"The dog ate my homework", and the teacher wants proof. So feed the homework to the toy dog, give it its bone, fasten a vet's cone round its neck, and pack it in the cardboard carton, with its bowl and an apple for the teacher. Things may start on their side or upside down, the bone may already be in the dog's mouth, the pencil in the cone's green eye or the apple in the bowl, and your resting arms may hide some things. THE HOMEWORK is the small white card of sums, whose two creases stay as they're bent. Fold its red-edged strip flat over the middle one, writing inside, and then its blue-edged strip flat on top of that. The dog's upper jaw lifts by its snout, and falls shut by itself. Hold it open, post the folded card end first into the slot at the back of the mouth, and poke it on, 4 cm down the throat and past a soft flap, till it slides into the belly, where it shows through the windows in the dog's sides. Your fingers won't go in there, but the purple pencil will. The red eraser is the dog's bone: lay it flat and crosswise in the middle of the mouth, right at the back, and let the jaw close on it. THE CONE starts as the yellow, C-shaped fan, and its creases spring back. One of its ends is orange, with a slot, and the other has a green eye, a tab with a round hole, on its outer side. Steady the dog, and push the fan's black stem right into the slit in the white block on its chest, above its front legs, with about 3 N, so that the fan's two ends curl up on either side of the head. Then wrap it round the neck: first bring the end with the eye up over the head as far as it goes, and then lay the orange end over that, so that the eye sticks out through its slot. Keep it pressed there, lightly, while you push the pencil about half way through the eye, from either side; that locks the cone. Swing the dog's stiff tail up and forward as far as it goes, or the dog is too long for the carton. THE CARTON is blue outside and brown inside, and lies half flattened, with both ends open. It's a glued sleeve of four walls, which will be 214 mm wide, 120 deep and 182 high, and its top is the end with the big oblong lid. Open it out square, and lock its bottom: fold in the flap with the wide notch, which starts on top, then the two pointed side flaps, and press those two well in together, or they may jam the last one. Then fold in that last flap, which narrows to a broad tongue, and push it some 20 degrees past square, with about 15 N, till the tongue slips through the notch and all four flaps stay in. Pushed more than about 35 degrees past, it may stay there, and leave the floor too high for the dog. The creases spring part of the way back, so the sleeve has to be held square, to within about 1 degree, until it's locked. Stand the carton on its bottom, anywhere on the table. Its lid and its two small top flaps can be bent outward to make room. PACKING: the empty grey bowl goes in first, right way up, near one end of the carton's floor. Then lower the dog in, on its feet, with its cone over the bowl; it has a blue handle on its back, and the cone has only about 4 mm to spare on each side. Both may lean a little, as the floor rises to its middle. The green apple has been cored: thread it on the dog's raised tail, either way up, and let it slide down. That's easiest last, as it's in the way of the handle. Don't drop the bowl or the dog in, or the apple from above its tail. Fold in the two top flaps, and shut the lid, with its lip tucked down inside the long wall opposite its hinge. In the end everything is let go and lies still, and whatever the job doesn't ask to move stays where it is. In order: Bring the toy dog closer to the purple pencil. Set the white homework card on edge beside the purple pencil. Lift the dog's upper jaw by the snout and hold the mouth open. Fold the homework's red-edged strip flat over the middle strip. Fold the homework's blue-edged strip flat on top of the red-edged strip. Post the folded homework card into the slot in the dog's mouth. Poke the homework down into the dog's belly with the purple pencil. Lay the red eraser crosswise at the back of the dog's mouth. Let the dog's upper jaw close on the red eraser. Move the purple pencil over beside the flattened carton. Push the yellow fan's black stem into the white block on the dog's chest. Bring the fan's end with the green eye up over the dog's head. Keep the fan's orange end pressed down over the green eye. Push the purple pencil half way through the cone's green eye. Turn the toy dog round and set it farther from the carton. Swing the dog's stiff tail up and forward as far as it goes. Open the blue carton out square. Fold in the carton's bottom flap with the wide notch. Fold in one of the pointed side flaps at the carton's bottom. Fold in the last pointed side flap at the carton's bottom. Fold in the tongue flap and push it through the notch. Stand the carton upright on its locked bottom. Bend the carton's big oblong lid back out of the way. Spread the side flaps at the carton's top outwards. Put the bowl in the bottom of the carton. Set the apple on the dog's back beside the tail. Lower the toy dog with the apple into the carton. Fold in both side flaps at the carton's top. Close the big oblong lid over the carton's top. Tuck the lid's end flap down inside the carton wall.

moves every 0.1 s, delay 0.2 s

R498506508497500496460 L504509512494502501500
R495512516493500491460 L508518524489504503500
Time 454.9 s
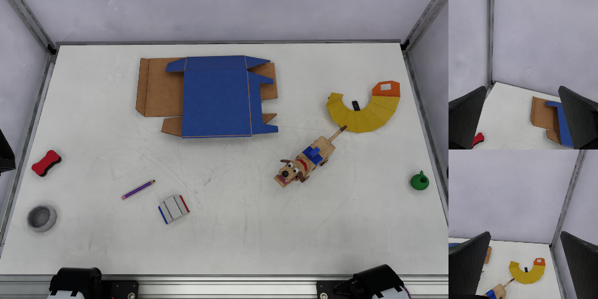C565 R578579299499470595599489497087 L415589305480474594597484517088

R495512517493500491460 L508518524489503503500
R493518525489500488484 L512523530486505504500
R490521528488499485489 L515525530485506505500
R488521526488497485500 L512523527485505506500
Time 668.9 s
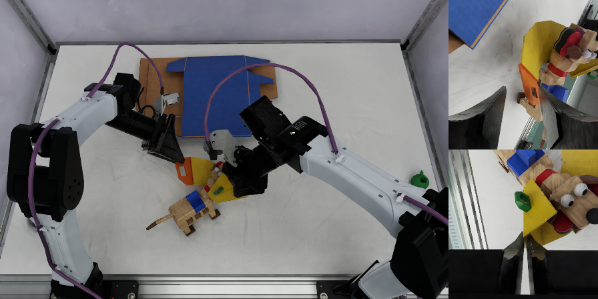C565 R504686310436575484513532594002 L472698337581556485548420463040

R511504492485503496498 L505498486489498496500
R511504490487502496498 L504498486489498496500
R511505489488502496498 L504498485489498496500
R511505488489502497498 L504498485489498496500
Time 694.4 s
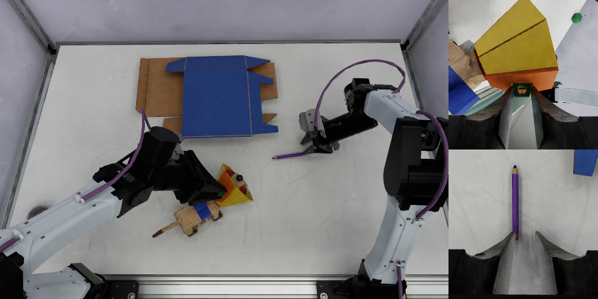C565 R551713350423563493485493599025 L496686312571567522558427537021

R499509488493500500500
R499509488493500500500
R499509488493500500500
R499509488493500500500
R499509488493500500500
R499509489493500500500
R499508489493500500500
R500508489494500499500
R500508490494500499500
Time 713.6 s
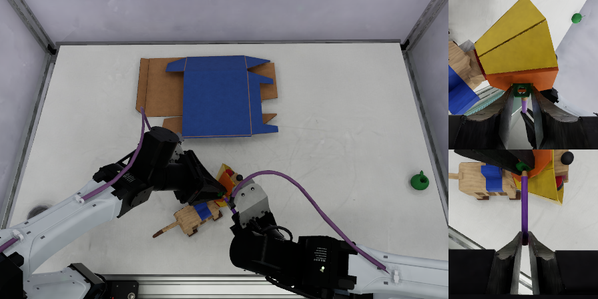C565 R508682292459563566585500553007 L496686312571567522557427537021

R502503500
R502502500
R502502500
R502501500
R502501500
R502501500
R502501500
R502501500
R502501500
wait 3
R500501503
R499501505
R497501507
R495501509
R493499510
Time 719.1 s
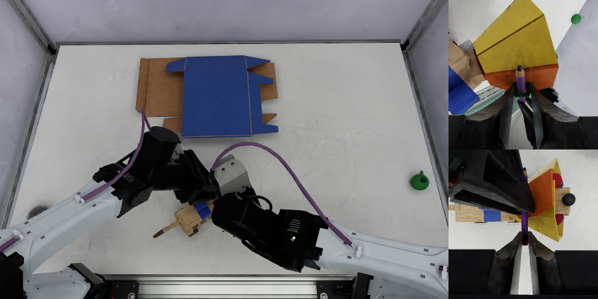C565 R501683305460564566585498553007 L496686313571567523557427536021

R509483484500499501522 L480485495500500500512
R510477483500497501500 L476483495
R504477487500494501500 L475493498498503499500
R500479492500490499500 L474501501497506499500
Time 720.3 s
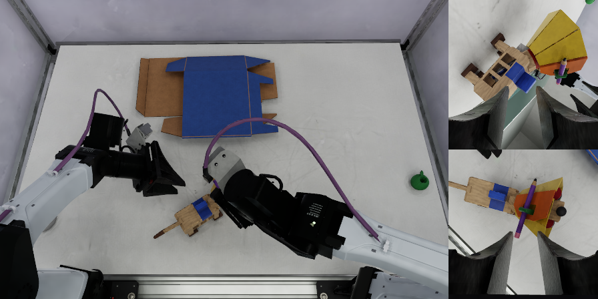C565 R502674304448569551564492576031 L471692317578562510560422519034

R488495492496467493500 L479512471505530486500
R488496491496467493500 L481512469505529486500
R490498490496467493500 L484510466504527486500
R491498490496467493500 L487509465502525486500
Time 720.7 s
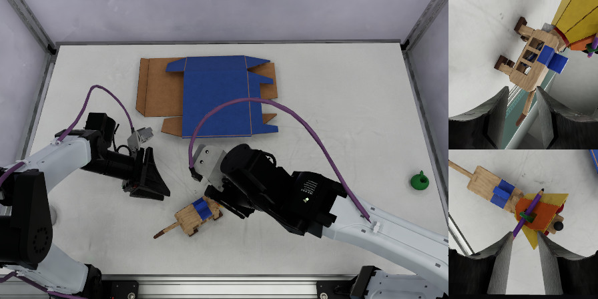C565 R499673307443575533538489592031 L462700313582555489555417493034

R491499490496467493500 L493505466501521487500
R491499490496467493500 L498503468500518489500
R492500489495467493500 L503500471499513491500
R494501489494467493500 L506499472497511493500
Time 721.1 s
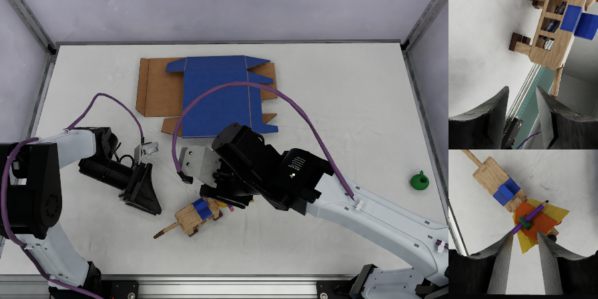C565 R497673308443580519515488598031 L458705306583550473545414477034

R495502488494468493500 L506497475494507495500
R496502488494468493500 L505496478490503497500
R496503486493469493500 L503494482489500498500
R497503486493469493500 L502493484488499498500
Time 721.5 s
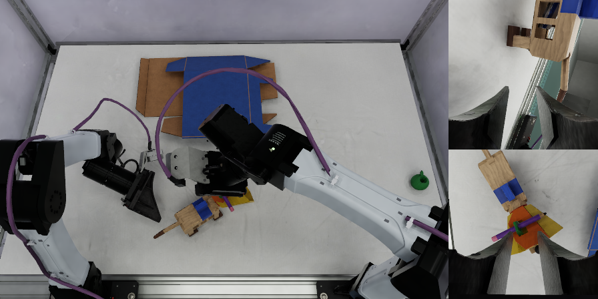C565 R494673311447585503488489599031 L459707302582548468537414465034

R499505485493473494500 L502493484488499499500
R501506484493475494500 L502493484487498499500
R501508483493481496500 L503493485487498499500
R499508483493485497500 L503493485487498499500
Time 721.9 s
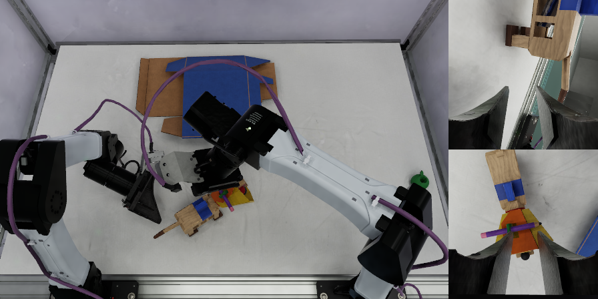C565 R491675312454588489462492592031 L459707302581548467535414463034

R498507482493489498500 L503493485487498499500
R497505483493492500500 L503493485487498499500
R496504484494495501500 L503493485487498499500
R495504483494496501500 L502493486488498499500
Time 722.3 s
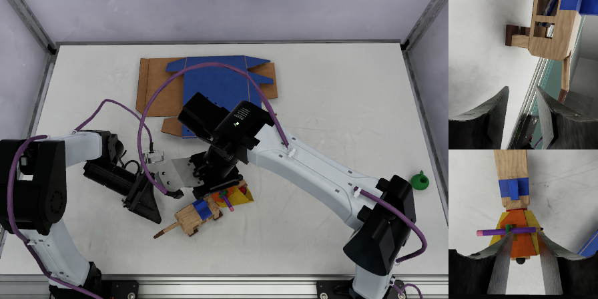C565 R491678312460590483451495587031 L459707302581548467535414463034

R494506482494497501500 L502493490491498499500
R494508481494497501500 L502494495494498499500
R495508481494497501500 L502495498496499499500
R495506481494497501500 L502496498497499499500
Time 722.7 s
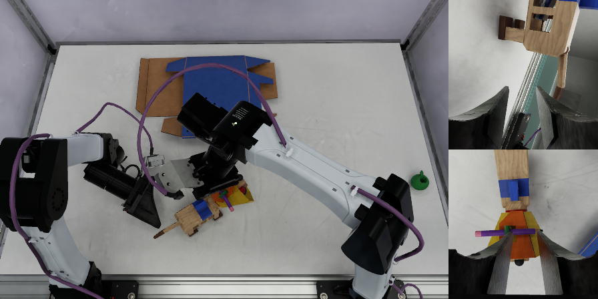C565 R491679312460590482450495586031 L459706299582544464535411471034

R495502482494498501500 L502496499497499500500
R495501482494498501500 L502496500
R495501482494498501500 L501496500
R496501482494497501500 L501497500
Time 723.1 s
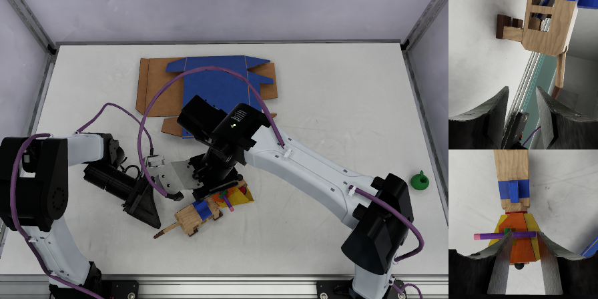C565 R491680312461590482449495586031 L459706298582544463535411472034

R496501482494497501500 L501496500
R496501482494497501500 L501497500
R496501482494498501500 L501497500
R496501482494498501500 L501497500
R496502483494498500500 L501497500
R498502486495498500500 L501497500
R498501487495499500500 L501497500
R498501487495499500500 L501497500
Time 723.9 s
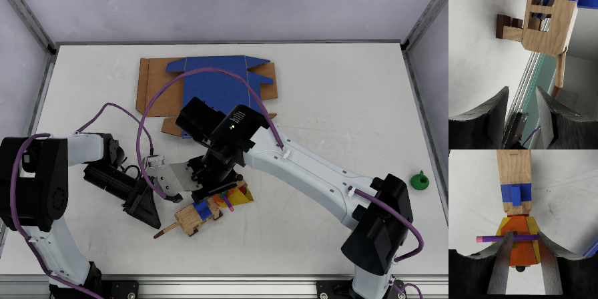C565 R490680311460590481448495586031 L459706298582544463535411472034

R498501487495499500500 L501498500
R499502487495499500500
R499502487495499500500
R499502488496499500500
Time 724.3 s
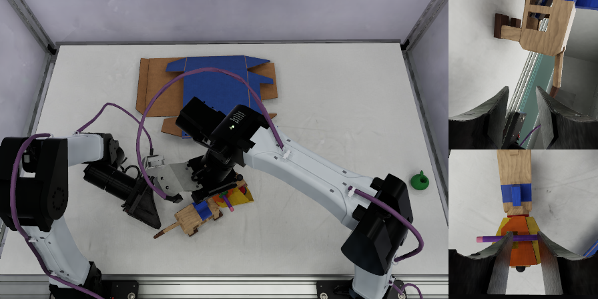C565 R490680311460590481448496586031 L459706298582543463535410474034

R500502490496499499500
R500502491496499499500
R500501491496500499500
R499501492497500500500
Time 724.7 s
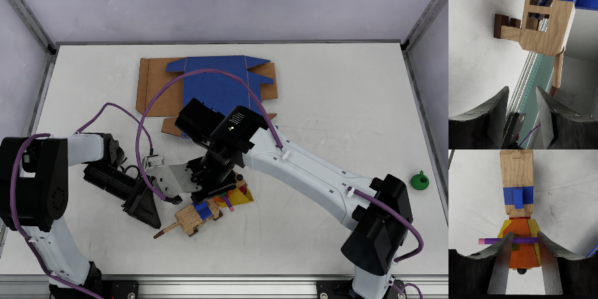C565 R489681310460589479448496585031 L460706298582543463535410474034

R500501492497500500500
R500501492497500500500
R500501492497500500500
R499506489496498499500 L502500499501499500466
R497511486495497499500 L504501498501498500466
R495514486495498499500 L507502494501498500478
R494515488496499499500 L508503493503499499500
R494512491497499500500 L509503493504499499500
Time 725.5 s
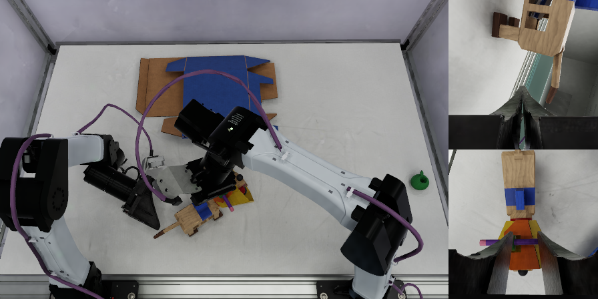C565 R489682308461589478447498585031 L460705296583542463536409477000

R495507493 L510503494505499499500
R497504494 L507503498505499500500
R498503494 L507503499505499499500
R499503493497500500500 L506504500505499499500
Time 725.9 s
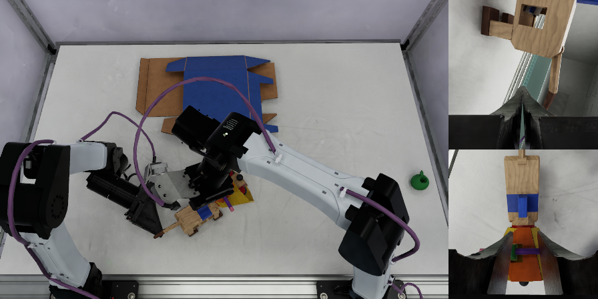C565 R488684308461589477446498584031 L462705293583542463536409478000

R499503493497500500500 L507504497504499499500
R499503493497500500500 L505503499505500499500
R499503493497500499500 L505502500505500499500
R499503493497500499500 L505503500505499499500
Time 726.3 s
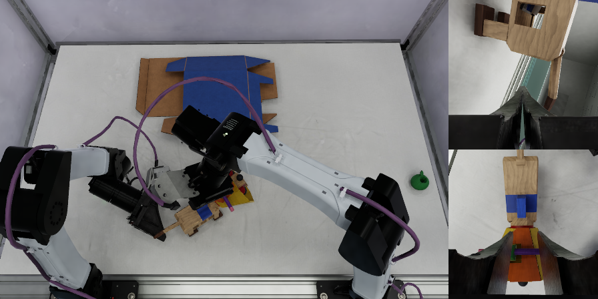C565 R488684308461589477446498584031 L464706290583542463536409478000

R499503492497500499500 L506503497505499499500
R499503493497500500500 L506503498505500499500
R500502493497500500500 L504502503505500499500
R500502493497501500500 L503502506505499499500
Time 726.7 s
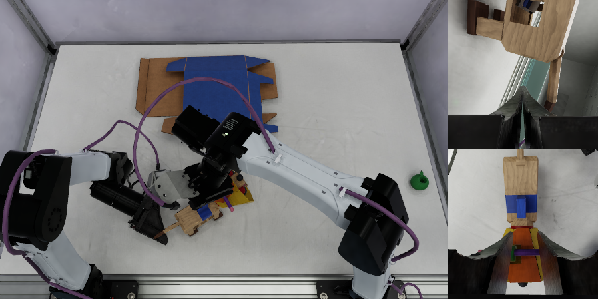C565 R488684308461589477446498584031 L465706288583542463536409478000

R500502493497500500500 L502503506504499499500
R500502493497500500500 L502503505505500499500
R499501493497500500500 L501502505505500499500
R499501493497500500500 L501502505505500499500
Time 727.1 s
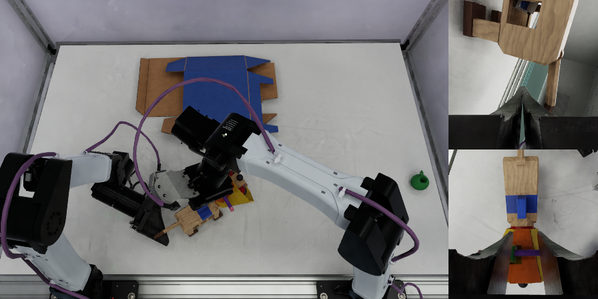C565 R488685308461589477446498584031 L466706288583542463537410478000

R499501493497500500500 L501502504504500499500
R499501493497500500500 L501502504504500499500
R499501493497500500500 L501502504504500499500
R500501493 L501502505504500499500
R500501494 L501502504504500499500
R501502496 L501502504504500499500
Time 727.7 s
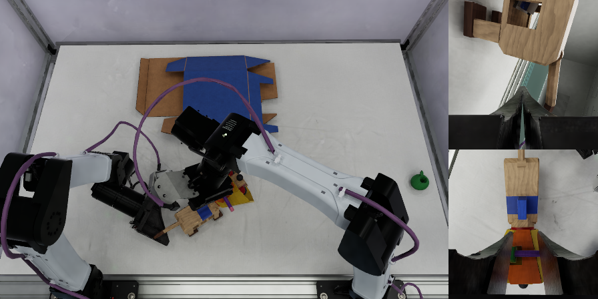C565 R487684307461589476446498584031 L466706288583542464536410478000

R501501498 L501502504504500499500
R502501498 L501502504504500499500
R502501498 L501501504504500499500
R502501498 L501501503503500499500
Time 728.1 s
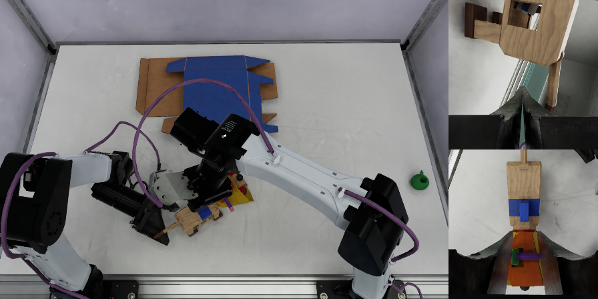C565 R487685306460589476446499584031 L466706288583543464536410477000

R502501498 L501501503503500499500
R502501499 L501501503503500499500
L501501503503500499500
L501501503503500499500
L501501503503500499500
L501501502
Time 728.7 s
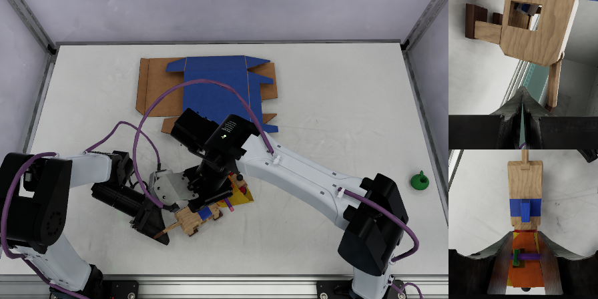C565 R488685306461589475446500584031 L466706289583543464536410477000

hold
R500499500500501500469
R500500500500501500469
R500500500500500500480
